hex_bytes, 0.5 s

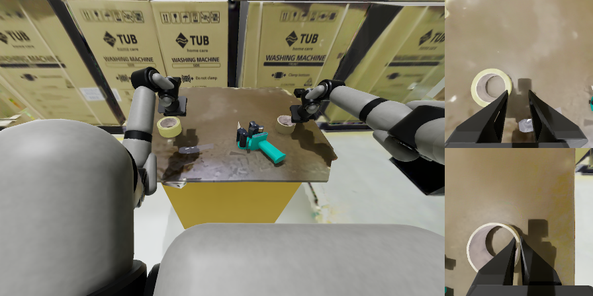R 337 433 605, -2 86 51, 100 -1 6, 8. L -175 371 564, 8 82 56, 100 -4 -8, 37. Base. Camera 478, 0 71 70, 100 -1 0

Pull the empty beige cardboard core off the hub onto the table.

7EB7F48257FE7F97FFFFF85D4A58AD9477706F688A800800800
